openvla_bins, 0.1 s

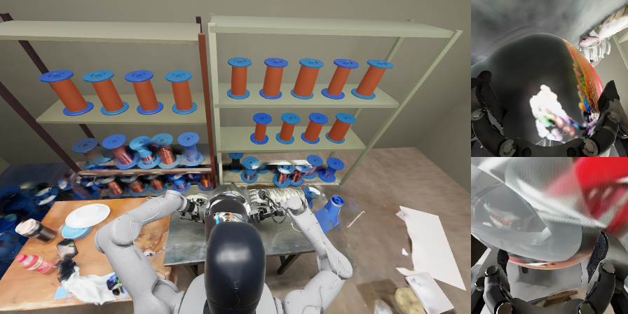R 85 330 987, -97 25 6, 19 57 80, 101. L -175 333 1076, 65 43 63, 18 -89 42, 117. Camera 1123, 3 -70 -71

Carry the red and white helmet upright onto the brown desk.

127 128 128 128 128 128 212 129 128 128 128 128 128 244
